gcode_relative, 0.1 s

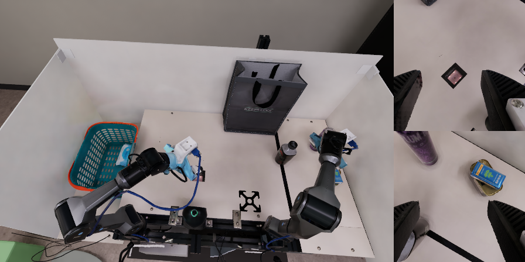R 289 -500 343, 26 -42 -87, -85 -52 -1, 82. L 205 62 378, 41 -46 -79, -74 -67 0, 69. Camera -152 38 1113, 56 2 -83, 6 -100 2

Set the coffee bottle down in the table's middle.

T1 G91 G1 X4.8 Y16.2 Z7.7 A-0.6 B-0.3 C5.6 S78.1
